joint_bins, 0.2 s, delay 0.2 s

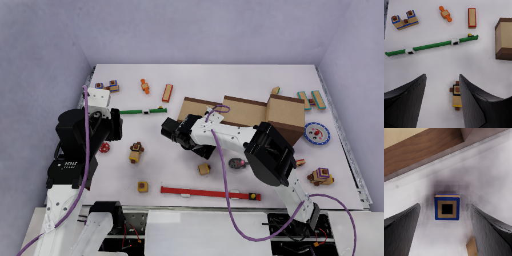R joints 58 128 99 -64 35 94, 282 12 27, 48 -34 -81, -58 -81 -1, 69. L joints -1 40 43 -24 5 7, 274 295 238, 93 -9 -36, -13 -99 -7, 45. Camera -110 32 836, 51 2 -86, 1 -100 -2

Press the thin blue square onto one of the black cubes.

128 128 128 128 128 127 217 128 128 128 128 128 128 141
